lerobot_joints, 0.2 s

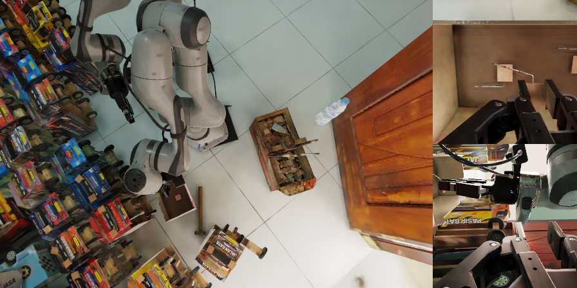R joints 27 -21 -10 -169 97 95 -58, 233 144 318, -14 99 5, 1 -5 100, 29. L joints 68 -41 -28 -170 -18 127 54, 189 403 163, -9 -1 -100, -12 99 0, 22. Camera 13 528 1229, -7 -20 -98, -95 30 1
{"right_j1.pos": 26.7, "right_j2.pos": -21.3, "right_j3.pos": -9.7, "right_j4.pos": -169.2, "right_j5.pos": 97.2, "right_j6.pos": 95.3, "right_j7.pos": -57.8, "right_grip.pos": 33, "left_j1.pos": 68.4, "left_j2.pos": -40.6, "left_j3.pos": -27.5, "left_j4.pos": -170.4, "left_j5.pos": -18.3, "left_j6.pos": 127.3, "left_j7.pos": 53.7, "left_grip.pos": 25}

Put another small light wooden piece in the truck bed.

{"right_j1.pos": 26.7, "right_j2.pos": -21.3, "right_j3.pos": -9.7, "right_j4.pos": -169.2, "right_j5.pos": 97.2, "right_j6.pos": 95.3, "right_j7.pos": -57.8, "right_grip.pos": 33, "left_j1.pos": 68.6, "left_j2.pos": -35.4, "left_j3.pos": -29.2, "left_j4.pos": -172.6, "left_j5.pos": -19.2, "left_j6.pos": 134.6, "left_j7.pos": 53.4, "left_grip.pos": 0}
